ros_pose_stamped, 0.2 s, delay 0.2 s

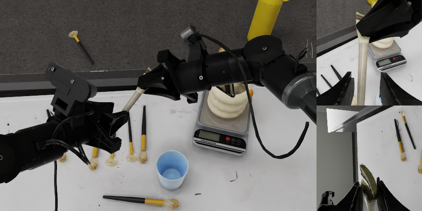R 383 2 271, 20 88 -43, 2 -44 -90, 16. L 315 59 274, 62 -61 -50, -65 -75 11, 29. Camera 8 -8 717, 59 -2 -81, -4 -100 0
right_pose: {position: {x: 0.3833, y: 0.0024, z: 0.2712}, orientation: {x: -0.844, y: 0.044, z: -0.092, w: 0.526}}
right_gripper: {position: 0.0161}
left_pose: {position: {x: 0.3153, y: 0.0592, z: 0.2737}, orientation: {x: 0.819, y: -0.278, z: 0.451, w: 0.221}}
left_gripper: {position: 0.0289}

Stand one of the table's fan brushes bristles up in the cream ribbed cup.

right_pose: {position: {x: 0.3947, y: -0.0305, z: 0.2712}, orientation: {x: -0.869, y: -0.022, z: -0.157, w: 0.469}}
right_gripper: {position: 0.0000}
left_pose: {position: {x: 0.3556, y: 0.0956, z: 0.2776}, orientation: {x: 0.869, y: -0.201, z: 0.416, w: 0.178}}
left_gripper: {position: 0.0302}
